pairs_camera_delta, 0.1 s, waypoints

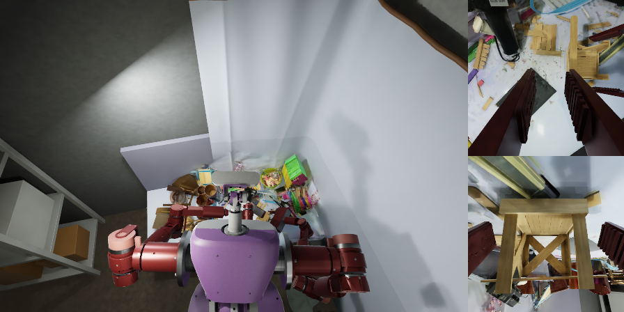R 222 415 1641, -56 13 82, -53 70 -47, 87. L 130 334 1561, 19 24 95, 84 46 -29, 23. Camera 1631, -1 -56 -83

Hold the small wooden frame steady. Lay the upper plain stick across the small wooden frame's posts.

R: position x=+28 y=-5 z=-40 rotation rx=-0.1 ry=+0.4 rz=+0.1 grip=-1 | L: position x=-25 y=-11 z=-15 rotation rx=+0.2 ry=-1.0 rz=+0.2 grip=+1
